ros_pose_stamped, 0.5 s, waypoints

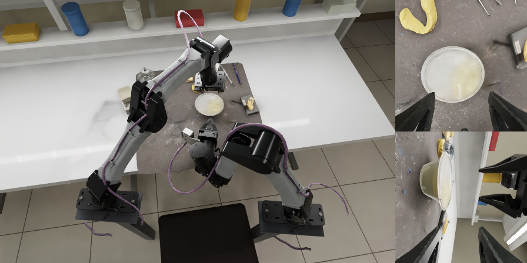R 296 -21 85, 99 -9 -8, 8 1 100, 40. L 426 -19 127, 17 -14 -97, -8 -99 13, 59. Camera -176 5 872, 49 2 -87, 6 -100 1
right_pose: {position: {x: 0.2965, y: -0.0214, z: 0.0852}, orientation: {x: 0.537, y: 0.500, z: 0.453, w: 0.507}}
right_gripper: {position: 0.0397}
left_pose: {position: {x: 0.4258, y: -0.0188, z: 0.1272}, orientation: {x: 0.993, y: -0.036, z: 0.089, w: 0.069}}
left_gripper: {position: 0.0594}

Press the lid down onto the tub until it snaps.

right_gripper: {position: 0.0403}
left_pose: {position: {x: 0.4242, y: -0.0175, z: 0.1280}, orientation: {x: 0.993, y: -0.036, z: 0.088, w: 0.068}}
left_gripper: {position: 0.0600}
